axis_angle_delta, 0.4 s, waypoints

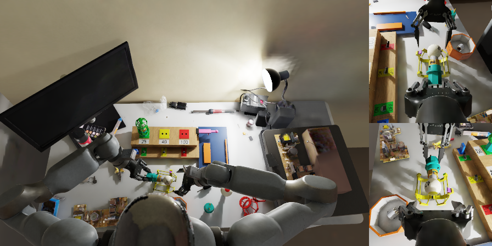R 297 -29 48, 13 56 -82, 98 -20 1, 90. L 317 86 64, -18 -52 -83, -97 21 8, 34. Camera -20 -39 1305, 44 -3 -90, -2 -100 2

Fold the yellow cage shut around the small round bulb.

right position: -0.4 0.1 -3.3; rotation: 0.76 0.63 0.14 0.7; gripper: 9.1
left position: -0.1 0.1 -3.3; rotation: -0.20 0.94 0.26 2.2; gripper: 0.0
